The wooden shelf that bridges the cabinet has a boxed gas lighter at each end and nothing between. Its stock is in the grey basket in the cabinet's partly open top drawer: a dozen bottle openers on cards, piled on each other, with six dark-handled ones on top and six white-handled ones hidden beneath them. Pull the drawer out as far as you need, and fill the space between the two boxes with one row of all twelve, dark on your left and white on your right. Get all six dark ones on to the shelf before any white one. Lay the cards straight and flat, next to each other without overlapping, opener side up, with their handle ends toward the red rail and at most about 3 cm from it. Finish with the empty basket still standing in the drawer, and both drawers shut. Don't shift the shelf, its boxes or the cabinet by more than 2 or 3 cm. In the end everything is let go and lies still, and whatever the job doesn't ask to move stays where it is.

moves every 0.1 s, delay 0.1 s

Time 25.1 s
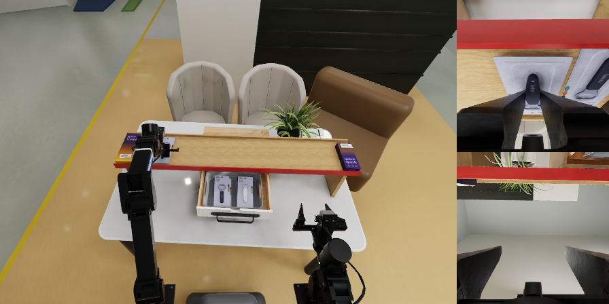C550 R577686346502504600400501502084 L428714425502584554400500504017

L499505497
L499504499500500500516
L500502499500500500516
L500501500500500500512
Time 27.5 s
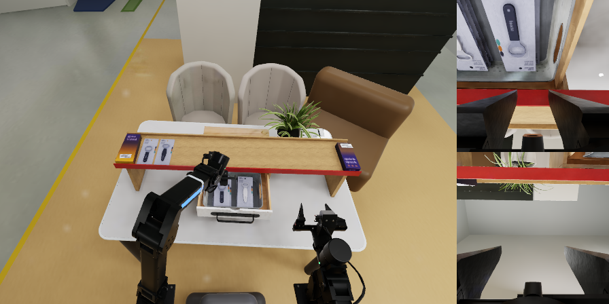C550 R577686346502504600400501502084 L490712387503585552400501504039

L512536496502497501500
L509526499502498500500
L503511502502498500500
L500503502
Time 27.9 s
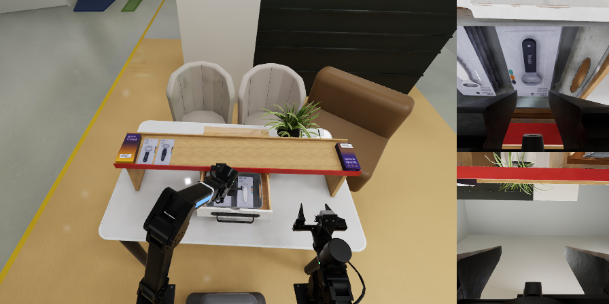C550 R577686346502504600400501502084 L496725385502585552400501502039

hold
hold
hold
hold
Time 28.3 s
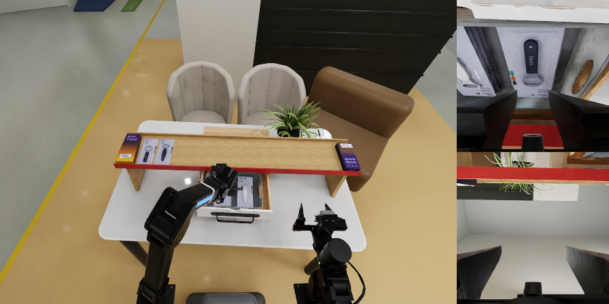C550 R577686346502504600400501502084 L496725385502585553400501502039

hold
hold
hold
hold
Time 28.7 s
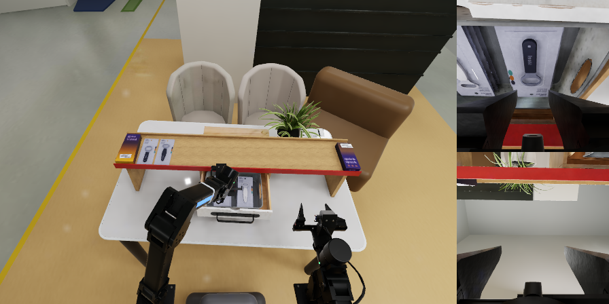C550 R577686346502504600400501502084 L496725385501585553400500501039

L500506496
L500513492
L499519490
L499521491501499500500
L500517495
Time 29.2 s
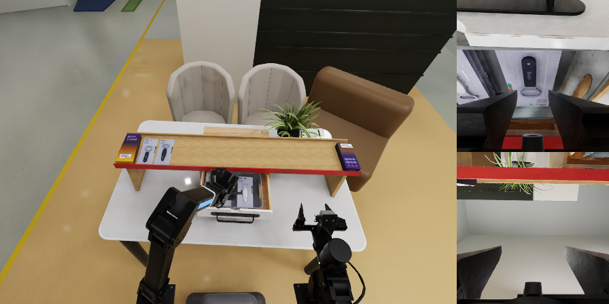C550 R577686346502504600400501502084 L495730382501585553400500501039

L501514499
L500507501501500500461
L500503500500500500461
L499503497499500500476
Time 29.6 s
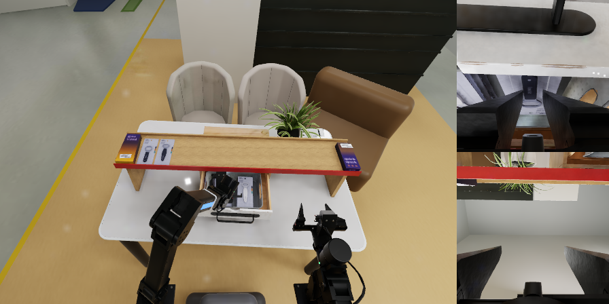C550 R577686346502504600400501502084 L496734382501584555400501500021

L498503497499500501484
L498503497499500501484
L498503497498500501484
L498495497494501501490
L498487497489500501490
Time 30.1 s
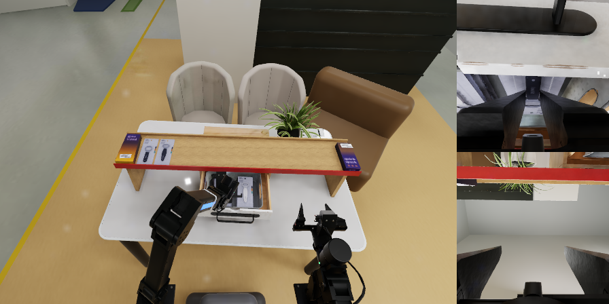C550 R577686346502504600400501502084 L496734382500584554400500500017

L497475494486501501490
L496465492486501500490
L491460480492502500490
L485460471497503500490
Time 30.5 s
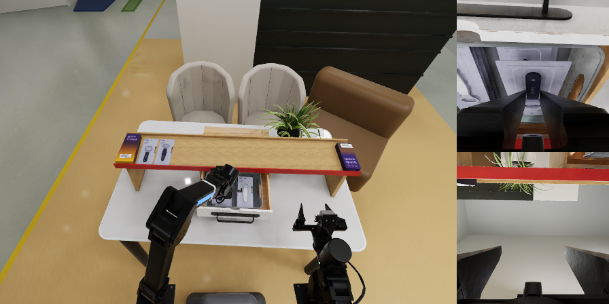C550 R577686346502504600400501502084 L494725379500592540400499500017

L475457477506503500490
L469454488514502499490
L465460508517501500490
L466467524516501500490
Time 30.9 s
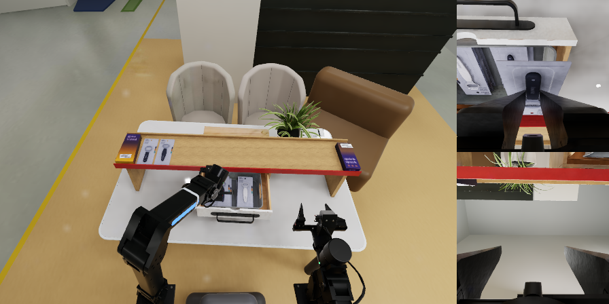C550 R577686346502504600400501502084 L484709371501588547400500503017

L466482541509501500490
L468490551505502499490
L469494558503502499490
L470493559502503499490
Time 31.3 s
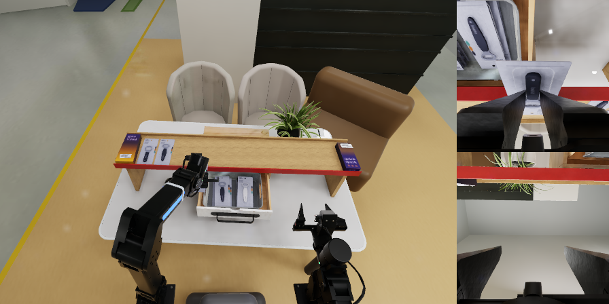C550 R577686346502504600400501502084 L470705385500584554400499501017

L469493559502503499490
L468494557
L470496554500502500490
L471496552
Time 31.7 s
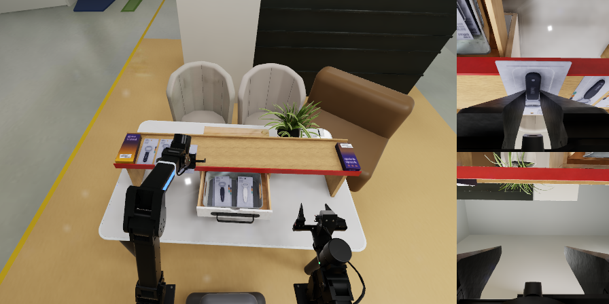C550 R577686346502504600400501502084 L456705408500584554400499501017

L478505539
L483513528
L493518515
L499517509501503499490
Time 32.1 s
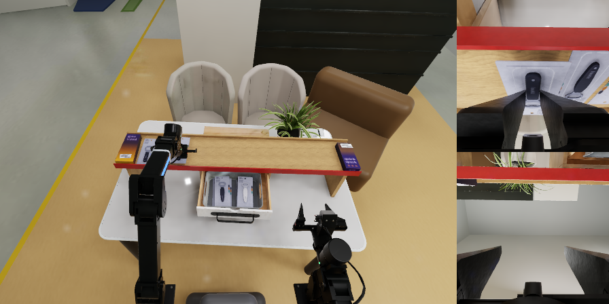C550 R577686346502504600400501502084 L447710421499585552400499501017

L502506507502502499490
L501499506503502499490
L501495505503501499490
L501494504503501499490
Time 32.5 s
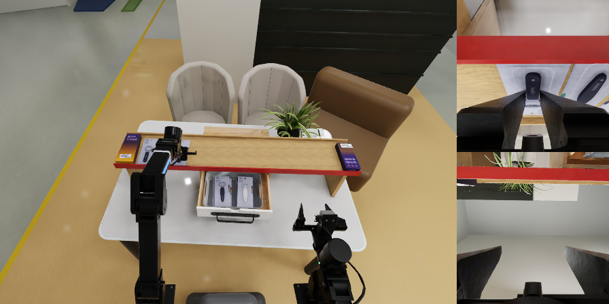C550 R577686346502504600400501502084 L447714422500585552400499502017

L501494504
L501494504
L500495504
L500496502
